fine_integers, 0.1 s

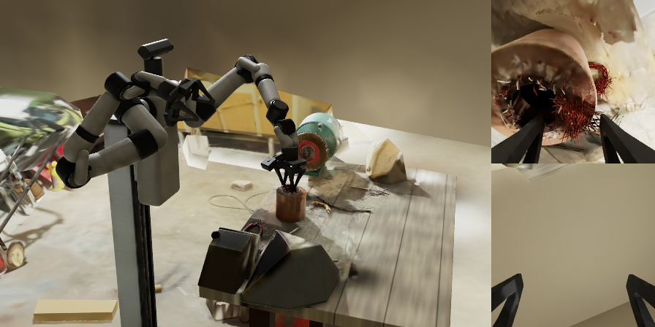R 277 -261 423, 93 0 -38, 13 94 31, 89. L 449 43 106, 0 -1 -100, -84 54 0, 48. Camera 895 -1664 819, -31 89 -34, 94 33 0
27748,-26101,42270,3359,19359,2196,8929,44906,4298,10599,15066,-27497,101,4831

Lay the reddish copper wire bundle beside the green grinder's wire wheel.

27748,-26101,42270,3359,19359,2196,8929,44905,4296,10597,15065,-27498,100,4488
